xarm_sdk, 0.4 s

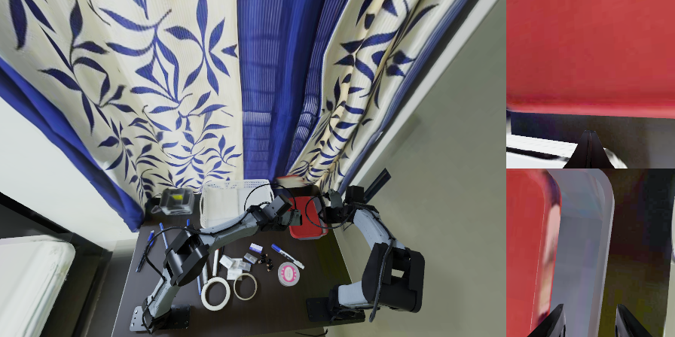R 333 -337 90, 42 28 -86, 16 -96 -23, 34. L 327 -154 98, 41 -44 -80, -89 0 -46, 0. Camera -47 -14 901, 63 -2 -78, -4 -100 0
right.set_servo_cartesian([332.6, -337.0, 90.4, -165.0, -26.7, 2.3])
right.set_gripper_position(293)
left.set_servo_cartesian([327.3, -153.7, 98.3, -150.0, -23.3, -102.6])
left.set_gripper_position(0)

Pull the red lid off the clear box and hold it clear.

right.set_servo_cartesian([334.3, -340.4, 92.5, -165.6, -27.1, 2.3])
left.set_servo_cartesian([326.7, -152.7, 94.0, -150.8, -22.7, -102.3])
